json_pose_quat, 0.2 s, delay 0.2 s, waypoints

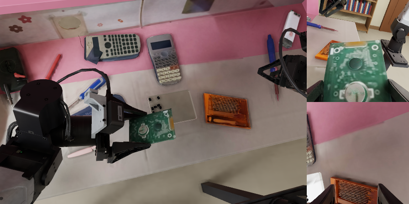R 338 -331 122, 49 29 -82, -22 -87 -44, 46. L 261 8 150, -15 -97 -17, -96 10 24, 66. Camera 203 42 582, 24 -16 -96, -21 -97 10
{"right": {"position": [0.338, -0.331, 0.122], "rotation": [0.195, -0.941, 0.161, -0.226], "gripper": 0.046}, "left": {"position": [0.261, 0.008, 0.150], "rotation": [0.536, 0.567, -0.515, 0.356], "gripper": 0.066}}

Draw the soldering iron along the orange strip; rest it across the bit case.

{"right": {"position": [0.352, -0.372, 0.105], "rotation": [0.103, -0.962, 0.143, -0.209], "gripper": 0.045}, "left": {"position": [0.268, 0.004, 0.145], "rotation": [0.494, 0.525, -0.583, 0.373], "gripper": 0.025}}
